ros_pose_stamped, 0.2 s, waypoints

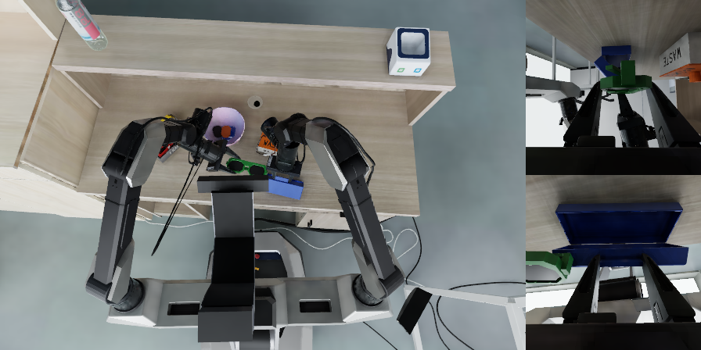R 311 -110 80, -24 6 -97, -27 -96 1, 44. L 356 48 90, -19 -69 -70, 96 -28 1, 46. Camera 30 -49 1002, 30 0 -95, -2 -100 -1
right_pose: {position: {x: 0.3110, y: -0.1098, z: 0.0800}, orientation: {x: -0.983, y: 0.137, z: 0.121, w: 0.013}}
right_gripper: {position: 0.0439}
left_pose: {position: {x: 0.3560, y: 0.0478, z: 0.0899}, orientation: {x: 0.737, y: 0.552, z: -0.307, w: 0.239}}
left_gripper: {position: 0.0457}

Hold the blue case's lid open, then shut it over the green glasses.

right_pose: {position: {x: 0.3104, y: -0.1078, z: 0.0821}, orientation: {x: -0.983, y: 0.134, z: 0.121, w: 0.019}}
right_gripper: {position: 0.0422}
left_gripper: {position: 0.0000}
